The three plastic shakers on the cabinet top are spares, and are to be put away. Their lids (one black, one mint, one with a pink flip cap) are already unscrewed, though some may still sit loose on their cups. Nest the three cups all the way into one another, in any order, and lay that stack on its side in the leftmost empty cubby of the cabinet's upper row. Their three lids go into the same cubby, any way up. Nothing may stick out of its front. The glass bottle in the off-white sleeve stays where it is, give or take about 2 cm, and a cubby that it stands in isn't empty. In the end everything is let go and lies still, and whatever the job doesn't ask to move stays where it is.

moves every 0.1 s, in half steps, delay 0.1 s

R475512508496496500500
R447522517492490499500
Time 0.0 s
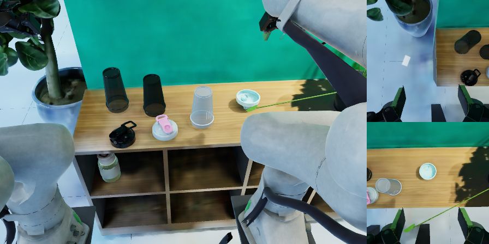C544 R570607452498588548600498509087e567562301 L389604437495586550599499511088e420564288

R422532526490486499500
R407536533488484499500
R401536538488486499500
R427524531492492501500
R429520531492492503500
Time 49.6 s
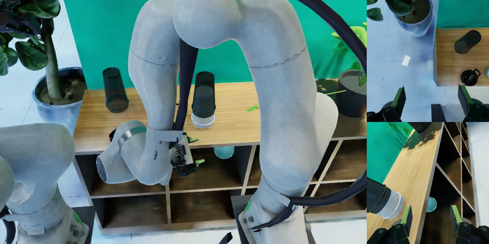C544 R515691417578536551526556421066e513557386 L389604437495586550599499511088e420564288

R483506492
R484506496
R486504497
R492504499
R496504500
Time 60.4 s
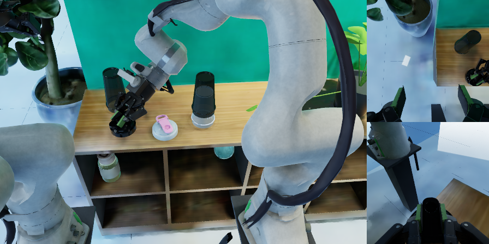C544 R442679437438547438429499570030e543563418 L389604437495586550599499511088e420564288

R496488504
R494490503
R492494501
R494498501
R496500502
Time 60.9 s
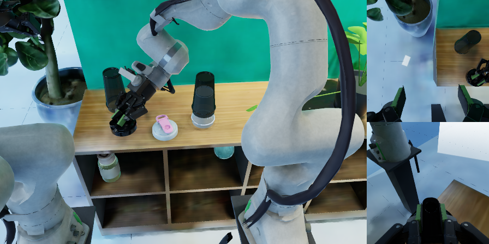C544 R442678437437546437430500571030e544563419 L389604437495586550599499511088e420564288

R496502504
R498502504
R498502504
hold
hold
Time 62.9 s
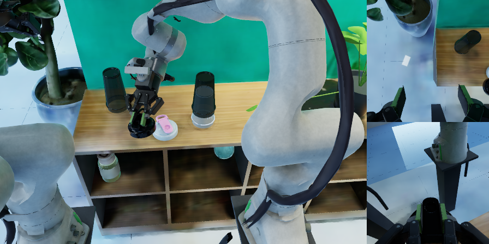C544 R464669425481542411404512526030e543565420 L389604437495586550599499511088e420564288

R573498461497444488490
R573502463497442490490
R575504463495442492490
R575508463495440494490
R575512463495440494490
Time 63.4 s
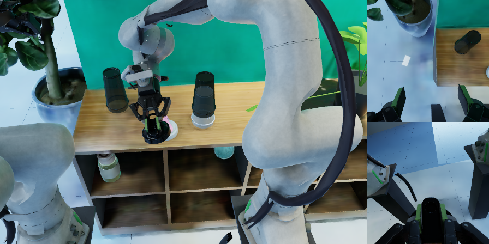C544 R479669417520540411403522489030e537567420 L389604437495586550599499511088e420564288

R573518463493440495490
R573522461493440495490
R572532459493440495490
R576538457491440495490
R578546456491440495490
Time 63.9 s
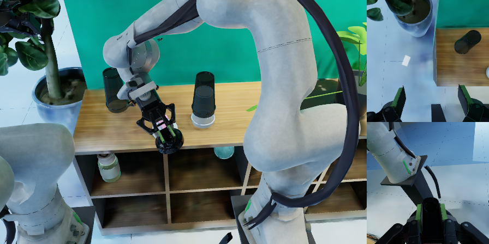C544 R492674410552537423415528455030e530569419 L389604437495586550599499511088e420564288

R580550458491440495490
R579558464489440493490e470524501
R578564471489440495490e470530505
R574572475489442495490
R570576479489444495490
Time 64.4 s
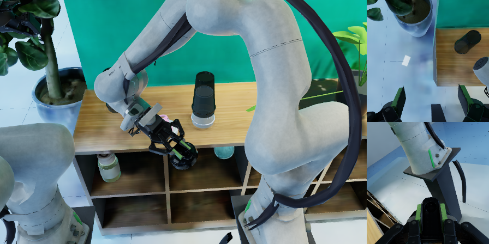C544 R503683404577531444436531430030e524573418 L389604437495586550599499511088e420564288

R553558485490458497490
R551558491490458497490
R554562497490456497490e476540506
R548552501492462497490e485534509
R550560497490460497490
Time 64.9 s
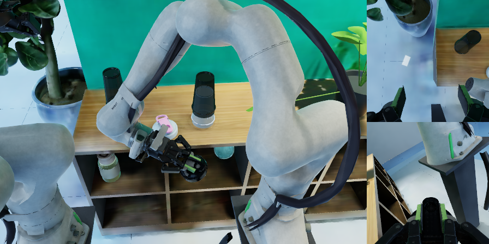C544 R513696403591525468461532414030e518582419 L389604437495586550599499511088e420564288

R552568499489458495490
R548562499491462495490
R548568499491460493490
R551574505493458493490
R549568509493460493490e468558497
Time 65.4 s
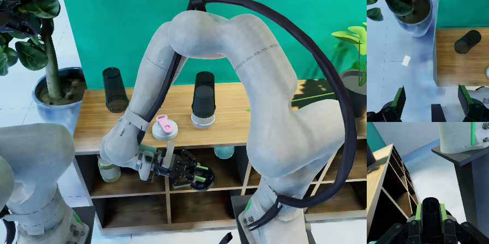C544 R520707403597522486480531407030e514591421 L389604437495586550599499511088e420564288

R551572513493458491490e469564495
R552576515493458491490
R552572515493462489490
R550574519495460488490
R546578524495458488490
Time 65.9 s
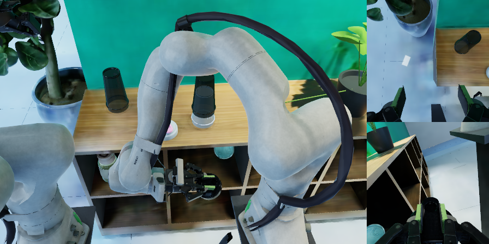C544 R529723405598516512507528404030e507605420 L389604437495586550599499511088e420564288

R539570526495460490490
R539570532493458491490
R540570540493456489490e474568476
R536560539493462489490e482558482
R537558547491460489490
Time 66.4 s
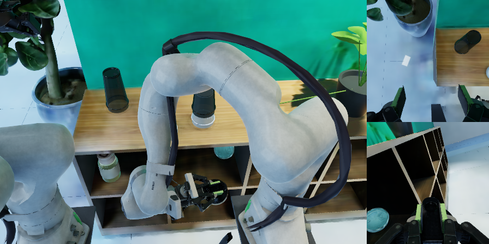C544 R535735410593512534530527408030e503616416 L389604437495586550599499511088e420564288

R538556557489458487490
R531544553489462487490
R530538563485460487490
R525534574483458486490
R521526570483462488490
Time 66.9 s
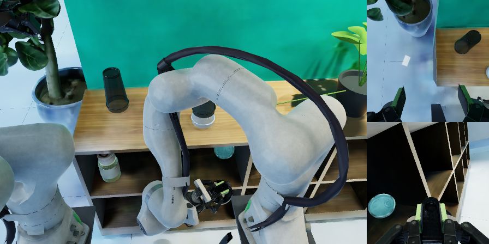C544 R541746419584510554551523417030e501625414 L389604437495586550599499511088e420564288

R524516578483464486490
R522510584481462486490
R522504586479462486490
R527502590478462484490
R529500590478464484490
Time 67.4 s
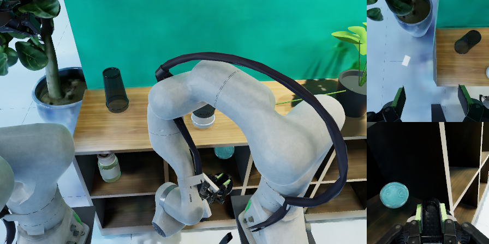C544 R544752435571510570568515428030e501628414 L389604437495586550599499511088e420564288

R526496584481466486490
R528500584481468486490
R528502584481468486490e491476495
R522496564483476488490e487476489
R522496558485478489490
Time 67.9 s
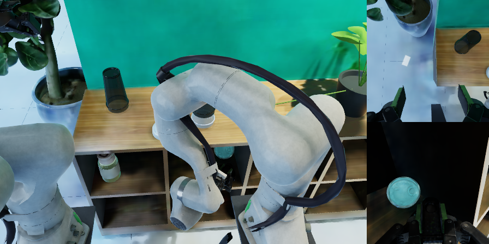C544 R548756451558513580580508441030e503629415 L389604437495586550599499511088e420564288

R517496553485478489490
R514494539487482489490
R520496536489484489490
R521498534489486491490e485492485
R521500532489488491490e482494482
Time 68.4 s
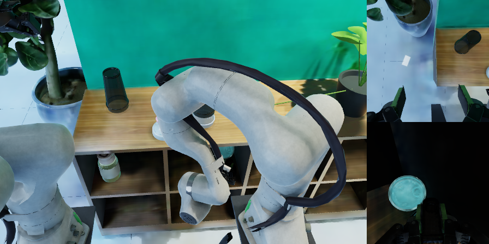C544 R550758458551516585585505448030e502629415 L389604437495586550599499511088e420564288

R523506534491490491490
R527510534493494493490
R529514535493496493490
R531516533493498493490
R531520535495498492490e497520492
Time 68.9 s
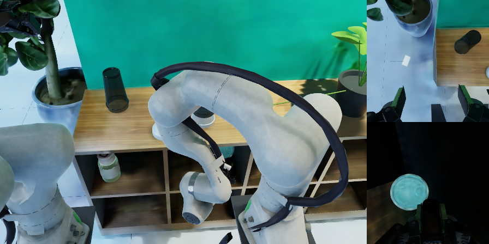C544 R550759460548517586587504450030e500629413 L389604437495586550599499511088e420564288

R532524537495498492490e497526490
R532528537495498492490
R531528535495498492490
R529526529497498492490
R527524526495498492490
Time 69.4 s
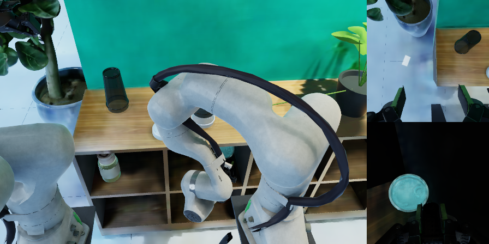C544 R551760462548518586587503451030e500630412 L389604437495586550599499511088e420564288

R526524524495498492520
R524524522495498492521
R524524522495498492521
R524522518495498494515
R519518510493498493500
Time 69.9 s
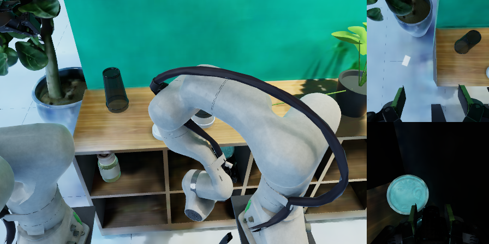C544 R552760464548517586587504451050e500631412 L389604437495586550599499511088e420564288

R500500500500500500500
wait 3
R495486490
R490474481
R476466456
R461460431
R461456429
R459450424e457460452
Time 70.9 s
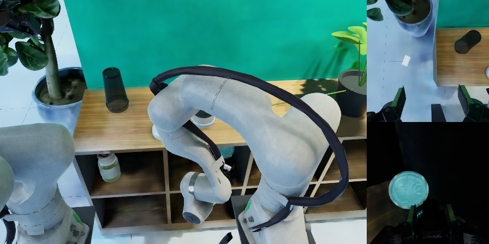C544 R549761459548518586587504450051e499631411 L389604437495586550599499511088e420564288

R460446421e457460446
R460446415
R457448410
R459448407
R461450411
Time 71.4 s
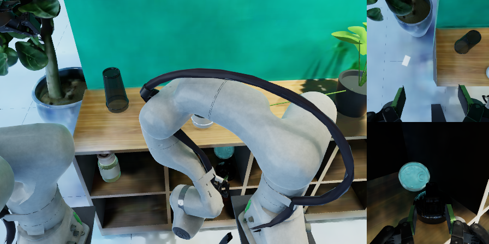C544 R539761443548519586587504451051e493630402 L389604437495586550599499511088e420564288

R462450413
R462452415
R460454415
R471430428508506503536
R484406441513512509536
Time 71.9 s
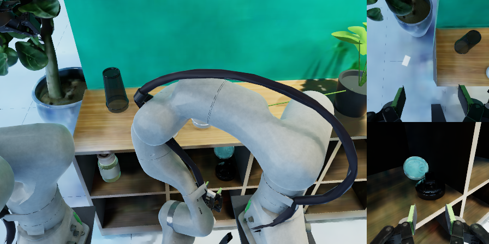C544 R531759426548519585586505450051e490628396 L389604437495586550599499511088e420564288

R493384452515518513536
R505366465518522516523
R511356473518524518510
R520358478518524518500
R526358481518524518500
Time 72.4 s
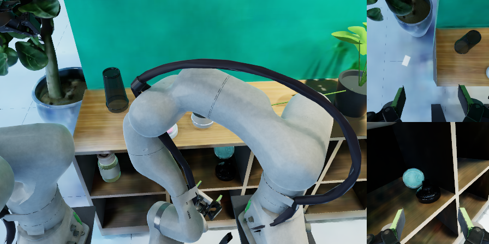C544 R528747419556516581579519441087e488620394 L389604437495586550599499511088e420564288

R531356485520526518500
R533364485518524518500
R533364487520524518500
R535362487520524518500
R535364489520524516500
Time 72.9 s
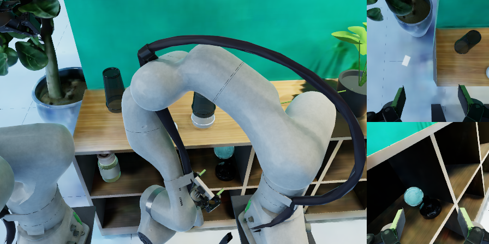C544 R530729417566516573565536433087e491603398 L389604437495586550599499511088e420564288

R537360492520522518500
R540358494520522518500
R542356496522522518500
R538384496515516513500
R540386498515516513500
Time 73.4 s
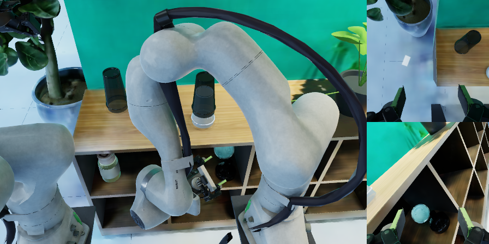C544 R533710417575516564548553430087e499584399 L389604437495586550599499511088e420564288

R544384498515516515500
R548378497518518516500
R544392496513514515500
R546388500513514515500 L516508502498498500479
R550386499514516517500 L530518503498494498479
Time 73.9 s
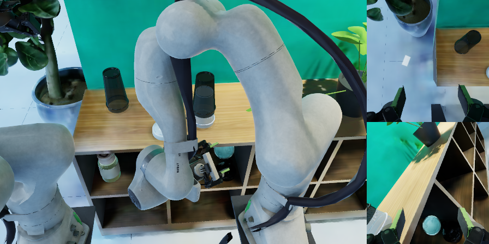C544 R536695418579517558537563432087e508569397 L389604437495586550599499511087e420564288

R554380501516518519500 L547526506496492498480
R548398499514514517500 L545526506498492496500
R551396503514512517500 L557534509498492496500
R555396503514512517500 L569540511497490494500
R559390504514514519500 L582546514499488494500
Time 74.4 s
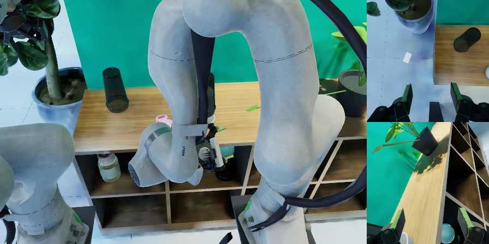C544 R540682421583519553525572435087e520555391 L395607437493588547599500514067e422564289

R552406501509512515500 L570538513499490494500
R553402505509512515500 L572540515499488494500
R555398507507512515500 L576542517499488494500
R559394508509512515500 L584548518499486494500
R555410503505510514500 L570542517499490494500
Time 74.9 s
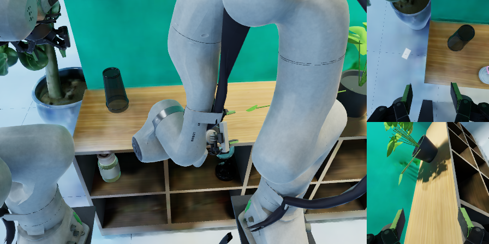C544 R545667424584523548512580441087e535543378 L407615438491589545598500521067e423563289

R557410505507510515500 L572544517499490494500
R561410508508512517500 L576546517499490494500
R565406512508514519500 L586550518499488494500
R559424506505512516500 L572542515501490494500
R563426508506512518500 L572544515501492494500
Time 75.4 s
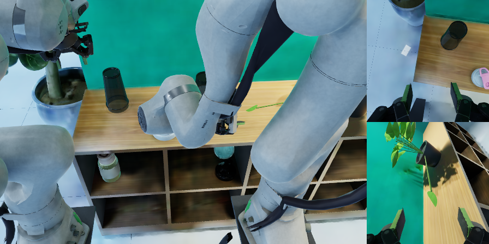C544 R550652429585528544500585447087e552537362 L420622440488590543596500527067e424560293

R565428510508514519500 L574548515501492494500
R570424513508516521500 L584554514501490494500
R559438510506512518500 L571546511502492496500
R562438516508510519500 L574548513504494496500
R567438524510510519500 L576550515506494495500
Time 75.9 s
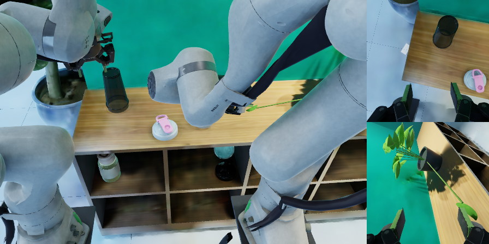C544 R558638434586535538484588455087e567537347 L433631442486589543595500532067e425556298

R573436533514512521500e587532419 L584554516506496495500
R565448526510508517500e576528436 L569546511504496496500
R565456530510508519500 L569548511506498497500
R562460534510508521500 L574550513510500499500
R566458542512510523500 L582554516512500501500
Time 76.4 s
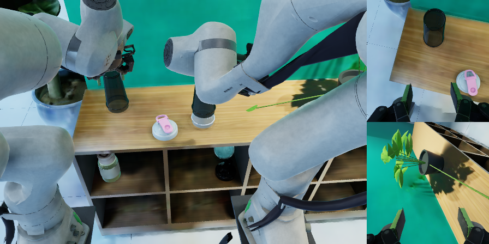C544 R567630440584542534470589465087e575540339 L445639444484588545594500533067e428552303

R557464533510508517500 L564546514510500501500
R562470536510508517500 L563544510510500501500e545494530
R564478542510508519500e532514477 L567542512510500501500e549498529
R571482551512510523500e529512485 L581544510512500503500
R560488540510508519500 L569534509510500501500
